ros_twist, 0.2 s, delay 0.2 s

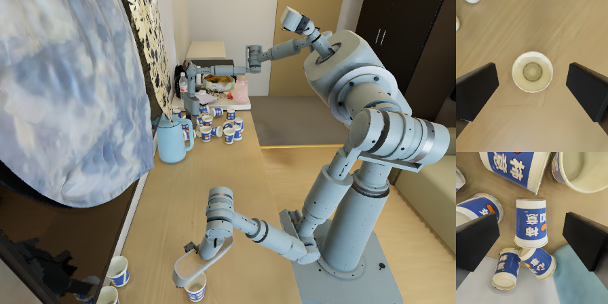R 678 -435 100, 8 6 -100, -61 79 0, 77. L 415 483 130, 29 -22 -93, -63 -77 -1, 83. Camera 265 859 813, 12 -82 -57, -99 -14 0

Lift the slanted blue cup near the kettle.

right_twist: {linear: {x: 0.005, y: 0.003, z: -0.045}, angular: {x: 0.00, y: 0.00, z: 0.00}}
right_gripper: {position: 0.075}
left_twist: {linear: {x: 0.000, y: 0.000, z: 0.000}, angular: {x: 0.00, y: 0.00, z: 0.00}}
left_gripper: {position: 0.083}
